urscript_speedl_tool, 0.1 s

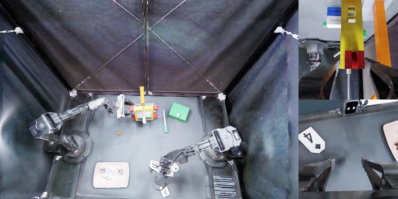R 37 1181 75, -38 86 -35, -90 -25 36, 59. L -97 1038 460, 77 64 5, -6 0 100, 42. Camera 1236, 0 89 45, 100 0 0

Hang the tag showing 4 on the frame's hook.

speedl(in_tool([0.110, -0.114, 0.032, 0.74, -0.29, -0.98]), a=5) # right
rq_move(0) # right
speedl(in_tool([0.000, 0.000, 0.000, 0.00, 0.00, 0.00]), a=5) # left
rq_move(253) # left
